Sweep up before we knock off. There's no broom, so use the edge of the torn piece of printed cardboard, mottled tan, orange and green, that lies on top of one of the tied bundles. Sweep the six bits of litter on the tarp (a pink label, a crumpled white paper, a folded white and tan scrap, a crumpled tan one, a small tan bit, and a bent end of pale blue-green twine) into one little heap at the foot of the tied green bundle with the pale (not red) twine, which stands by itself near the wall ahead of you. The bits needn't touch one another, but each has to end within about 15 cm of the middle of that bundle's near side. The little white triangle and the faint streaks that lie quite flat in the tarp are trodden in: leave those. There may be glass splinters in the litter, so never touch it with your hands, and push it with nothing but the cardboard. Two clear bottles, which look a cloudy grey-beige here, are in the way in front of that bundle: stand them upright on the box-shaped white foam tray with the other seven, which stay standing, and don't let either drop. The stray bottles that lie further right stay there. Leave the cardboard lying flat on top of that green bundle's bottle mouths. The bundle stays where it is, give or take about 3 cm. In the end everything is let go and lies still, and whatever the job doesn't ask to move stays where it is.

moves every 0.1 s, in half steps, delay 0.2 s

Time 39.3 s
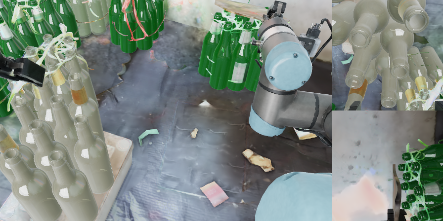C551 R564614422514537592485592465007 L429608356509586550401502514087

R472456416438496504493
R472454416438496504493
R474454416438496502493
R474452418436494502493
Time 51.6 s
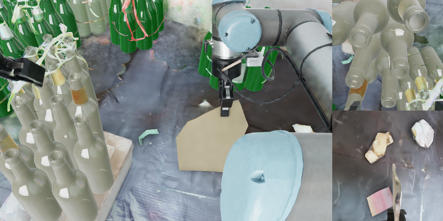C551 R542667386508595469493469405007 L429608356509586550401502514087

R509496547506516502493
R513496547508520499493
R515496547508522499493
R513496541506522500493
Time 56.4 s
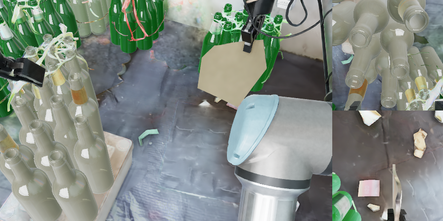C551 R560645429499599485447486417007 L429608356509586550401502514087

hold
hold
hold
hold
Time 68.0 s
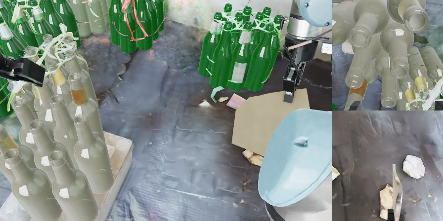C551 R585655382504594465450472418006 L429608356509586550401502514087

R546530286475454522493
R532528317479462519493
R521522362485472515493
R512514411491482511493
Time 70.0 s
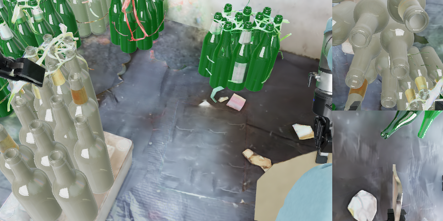C551 R594661345504588453479455413006 L429608356509586550401502514087

R505550510
R505546508
R505536512
R503526516502502500493
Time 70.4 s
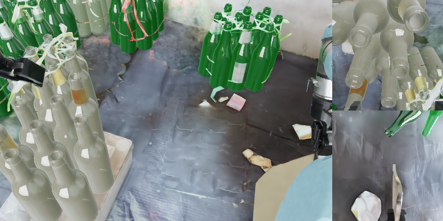C551 R594666346503588453479455413006 L429608356509586550401502514087

R504516526
R504508536504500500493
R505502538
R503498544506496500493
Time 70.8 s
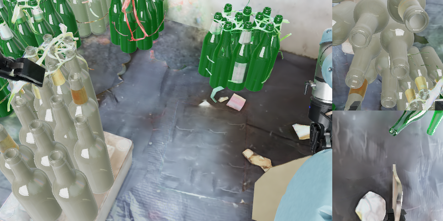C551 R595669347503589454478455413006 L429608356509586550401502514087

R501498546506494500493
R499496548506492500493
R499498546506492500493
R497496548506490500493
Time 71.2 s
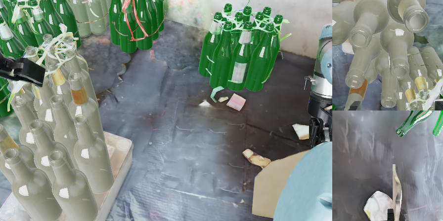C551 R596669352504590456480458412006 L429608356509586550401502514087

R497498548506490500493
R495496550506488500493
R495498550506488500493
R495496550506486500493
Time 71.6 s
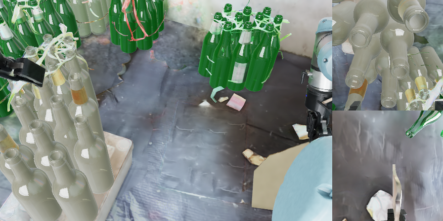C551 R595668358506591458483460410006 L429608356509586550401502514087

R494498553506486500493
R494498553508484499493
R491498551506486500493
R491498551506486500493
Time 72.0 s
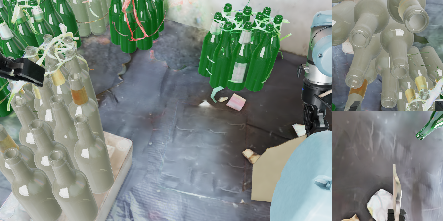C551 R595668364508592461488462408006 L429608356509586550401502514087

R491498549506486500493
R489498551506484500493
R489498551506484500493
R489498551506484500493
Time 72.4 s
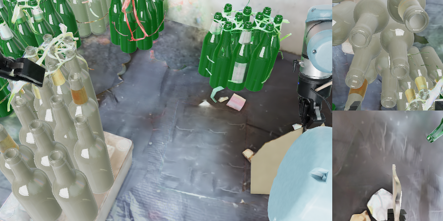C551 R594667370511593464493465407007 L429608356509586550401502514087

R489498551506486502493
R487498551506486502493
R487498551506488502493
R487498551506488502493
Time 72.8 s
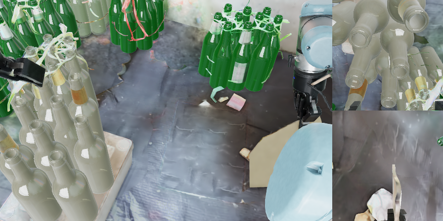C551 R593667375513594467499467406007 L429608356509586550401502514087

R487498551506488502493
R487498551506488502493
R487498549506488502493
R485498549506490502493
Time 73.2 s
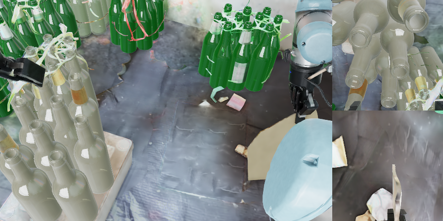C551 R592667381514594470503470405007 L429608356509586550401502514087

R485498549506490502493
R485498551506490502493
R485498551506492502493
R485500551508492501493
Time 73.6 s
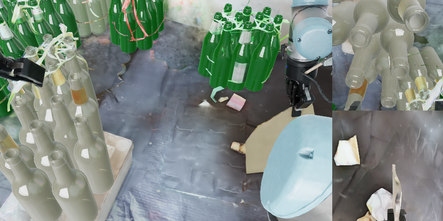C551 R591666387515595473508472404007 L429608356509586550401502514087

R485500551508492501493
R485500551508492501493
R485500549506492502493
R485500551506494502493
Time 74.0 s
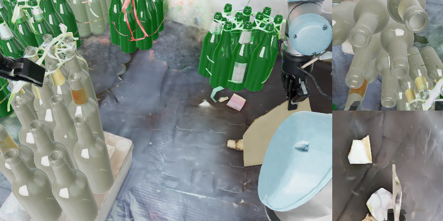C551 R589666392515596477511475404007 L429608356509586550401502514087

R485500551506494502493
R485500551506494502493
R485500549506494502493
R483500549506494502493
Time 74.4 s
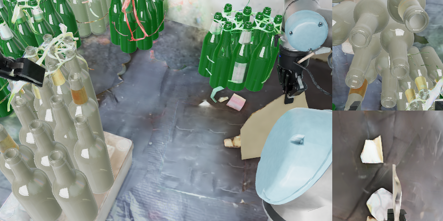C551 R588665398515597480513478403007 L429608356509586550401502514087

R483500549506494502493
R483500549506494502493
R483500549506496502493
R483500549506496502493
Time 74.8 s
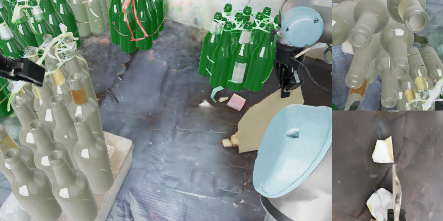C551 R587665404515597482516480403007 L429608356509586550401502514087

R483500549506496502493
R483500549506496502493
R483500549506496502493
R483500551506496502493
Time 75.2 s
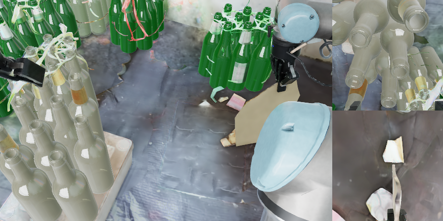C551 R585665409515598485517483403007 L429608356509586550401502514087

R483500551506496502493
R483500551506496502493
R483500551506496502493
R483500549506496504493
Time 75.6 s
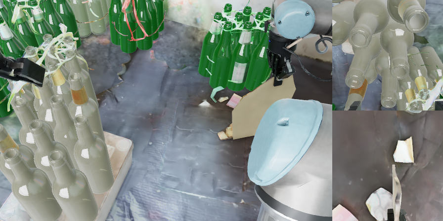C551 R584664415515598488519485403007 L429608356509586550401502514087

R483498549506496504493
R483498549506496504493
R483498549506496502493
R485498543506498502493
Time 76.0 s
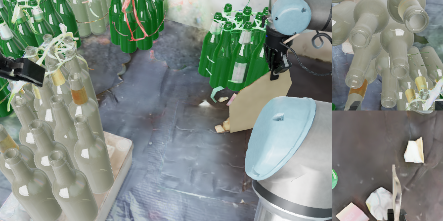C551 R582664421514599491520488403007 L429608356509586550401502514087

R486500537
R493458515
R498416494
R511412483500484498493
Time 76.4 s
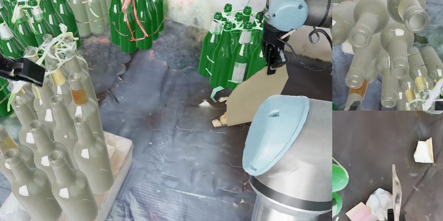C551 R581663426514599493521491403007 L429608356509586550401502514087

R523418480500468494493
R535432482499454490493
R543448485497446486493
R545458487495440484493
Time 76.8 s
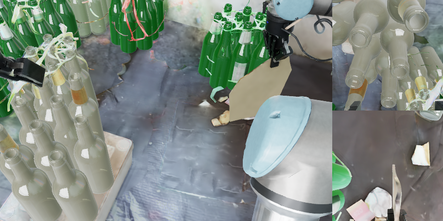C551 R582653424515599495528490405007 L429608356509586550401502514087

R547464487493438484493
R549466487493438482493
R549468489491438483493
R538476491493452486493
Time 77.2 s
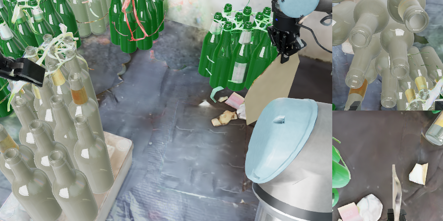C551 R588648423522597497550486415007 L429608356509586550401502514087

R526482494495468490493
R514490497498482494493
R508494497498490496493
R504498498
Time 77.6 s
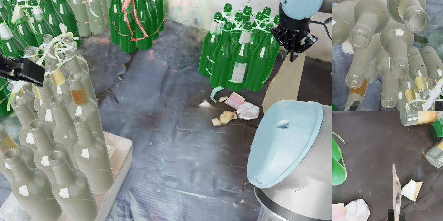C551 R592646422528596499564481426006 L429608356509586550401502514087

hold
hold
hold
hold
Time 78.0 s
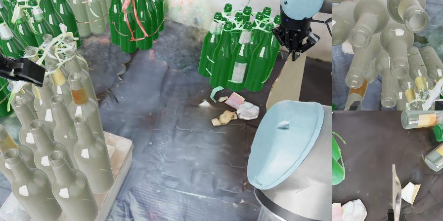C551 R593645421529596499566480427006 L429608356509586550401502514087

hold
R536520494492512499493
R616562472471536490493
R693600445451556481493
R679594450455552483493
R671588444455548481493
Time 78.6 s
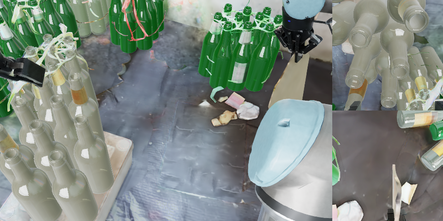C551 R600649420531595491560474424006 L429608356509586550401502514087

R616560460469532488493
R574540473479520491493
R541524485490512495493
R522514493494506498493
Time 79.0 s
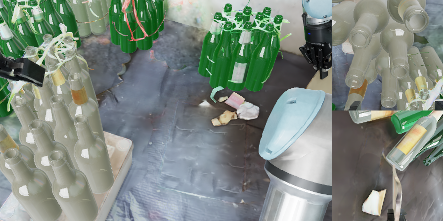C551 R618658414533589469543457421006 L429608356509586550401502514087

R512508497
R506506498
R504504500
hold
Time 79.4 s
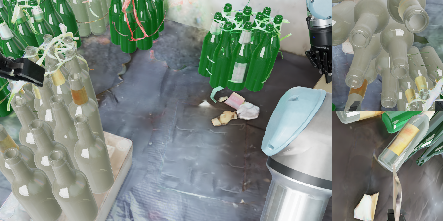C551 R621660413533588466540454421006 L429608356509586550401502514087

hold
hold
hold
hold
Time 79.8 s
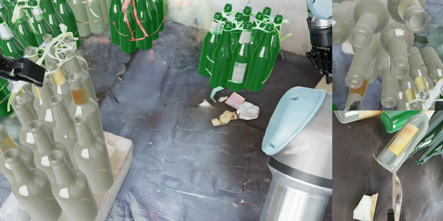C551 R621660413533588466540454421006 L429608356509586550401502514087

R498512500
R496524502
R496536502
R496542500500500502493
R496546500
R496550500498502504493
R496544500
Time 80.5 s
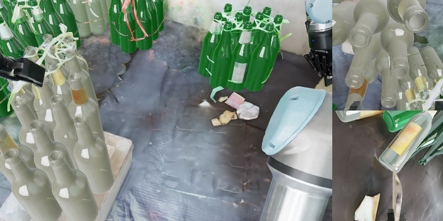C551 R621664413533588466540455421006 L429608356509586550401502514087

R494532504500500504493
R493522509502498504493
R485510517506496506493
R480502525509494507493
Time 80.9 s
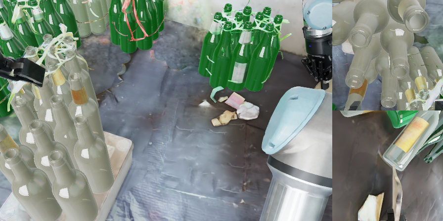C551 R621669413532589466541455420006 L429608356509586550401502514087

R474498530511492507493
R470492534511492507493
R466490536513490507493
R464486536513490507493
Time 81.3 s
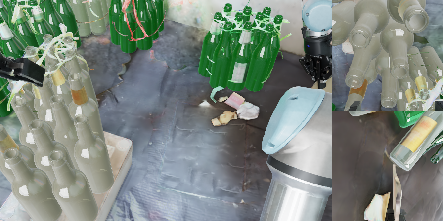C551 R619670416530590470544459420007 L429608356509586550401502514087

R462486537513488507493
R462486537513486507493
R460486535513484507493
R460486535511482507493
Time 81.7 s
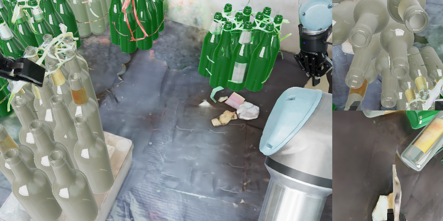C551 R615669420528593475548464420007 L429608356509586550401502514087

R460488531511480507493
R458490529511478509493
R458490527511476509493
R458490525509476507493
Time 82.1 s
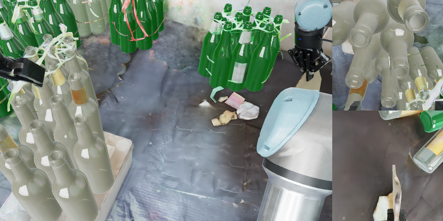C551 R611667424527594481555469423007 L429608356509586550401502514087

R456490525509474507493
R455490523509472507493
R455492523509472507493
R453492521509470507493
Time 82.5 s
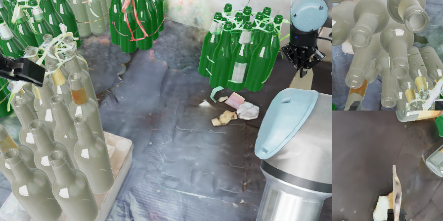C551 R606667427525596487564474428007 L429608356509586550401502514087

R453492519507470508493
R453492519507470510493
R453492519507472510493
R451492519507474510493
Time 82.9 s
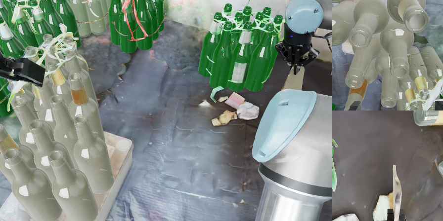C551 R601666430524597493573478435007 L429608356509586550401502514087

R451492519507476510493
R451492519507478510493
R451490519507482512493
R451490519507484512493
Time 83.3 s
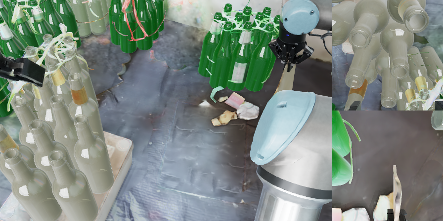C551 R596665432520598498580482442007 L429608356509586550401502514087

R455490519507488512493
R461490517507492510493
R467490514505496508492
R473490512505498508492
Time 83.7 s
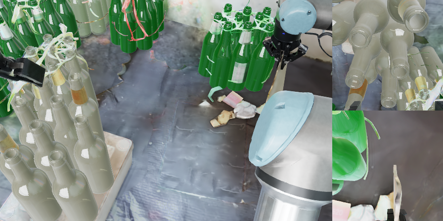C551 R591665434516599501584487447007 L429608356509586550401502514087

R490448503504498506493
R508408493
R503404486498514504493
R495410478494530504493
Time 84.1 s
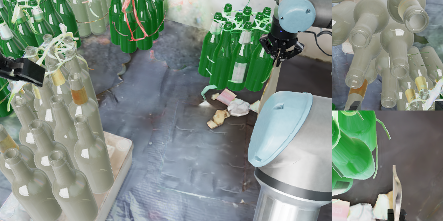C551 R588662436513599503585491448007 L429608356509586550401502514087

R480430475492546505493
R468448472490556505493
R462462473488560503493
R456466471486562503493
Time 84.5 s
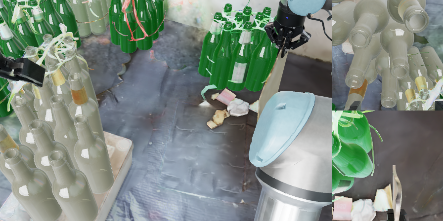C551 R588652433511599500577491437007 L429608356509586550401502514087

R456468471486564501493
R456468471486564499493
R464476478488548499493
R475484486492534499493
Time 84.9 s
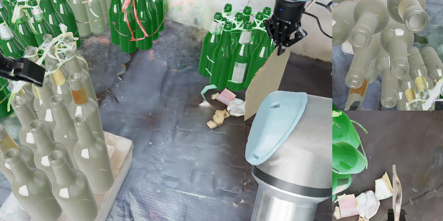C551 R583647430509599492558488420007 L429608356509586550401502514087

R485492491494518498493
R492496495498510500493
R494498498
R496500498
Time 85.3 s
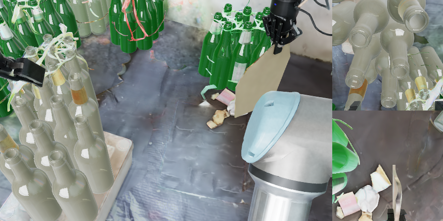C551 R581646428508599487547485413006 L429608356509586550401502514087

hold
hold
hold
hold
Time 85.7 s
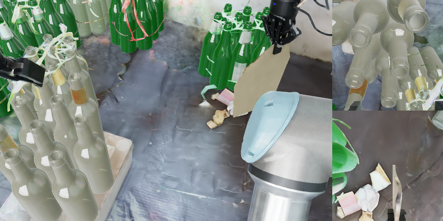C551 R580646428508599487546485412006 L429608356509586550401502514087

hold
hold
R500496500
hold
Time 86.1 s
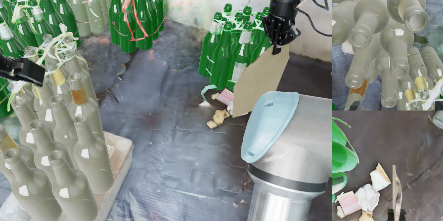C551 R580646428508599487546485412006 L429608356509586550401502514087

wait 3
R498502498498502498493
R487508493496510498493
R473518486494522496493
R456530475490536495493
R440542466485550491493
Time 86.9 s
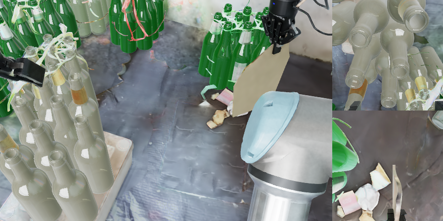C551 R579645427508599486544484412006 L429608356509586550401502514087

R427550457483560489493
R420554449481566485493
R418554445481568481493
R420552443481568479493
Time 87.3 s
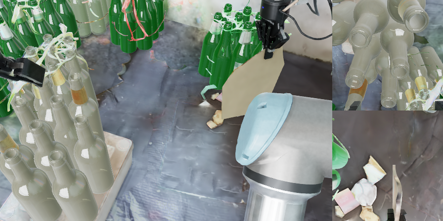C551 R572649423508598479524478406006 L429608356509586550401502514087

R426548447483562479493
R437540454485554481493
R454532465487540485493
R470524476491526491493
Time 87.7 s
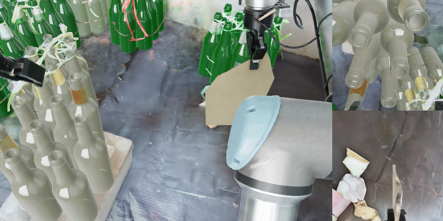C551 R562654417509595470496470405006 L429608356509586550401502514087

R483518485494516494493
R491514493496508496493
R496510496
R498510498
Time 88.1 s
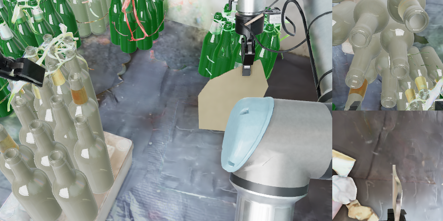C551 R559656414509594466485468406006 L429608356509586550401502514087

R500508498
R500506500
R500504500
hold
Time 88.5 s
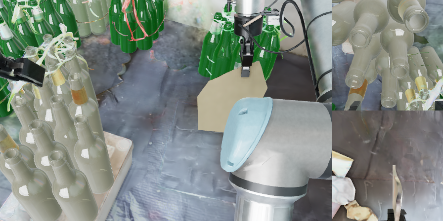C551 R558657414509593466484467407006 L429608356509586550401502514087

hold
hold
hold
hold
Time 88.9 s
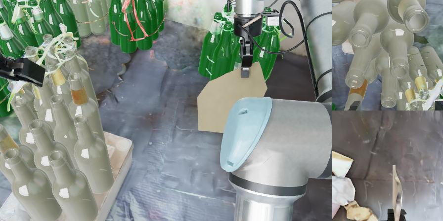C551 R558657414510593465484467407006 L429608356509586550401502514087

R500510500
R498522502
R498534502
R496542502
R496544502502500502493
R494546502
R496536502
